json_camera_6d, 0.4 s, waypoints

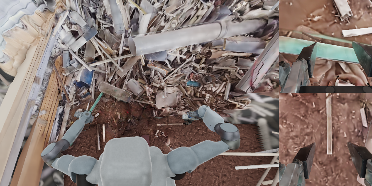R 406 264 1417, -33 40 85, -5 -91 41, 50. L -536 213 1479, -35 6 93, 28 -95 17, 53. Camera 1522, -1 -41 -91
{"right": {"position": [0.406, 0.264, 1.417], "rotation": [-0.943, -0.093, -0.320, -0.050, -0.911, 0.410], "gripper": 0.050}, "left": {"position": [-0.536, 0.213, 1.479], "rotation": [-0.893, -0.319, -0.317, 0.279, -0.946, 0.167], "gripper": 0.053}}

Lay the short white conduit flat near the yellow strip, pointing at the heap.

{"right": {"position": [0.406, 0.264, 1.418], "rotation": [-0.943, -0.093, -0.319, -0.049, -0.911, 0.409], "gripper": 0.050}, "left": {"position": [-0.603, 0.164, 1.500], "rotation": [-0.901, 0.000, -0.434, -0.054, -0.992, 0.113], "gripper": 0.054}}
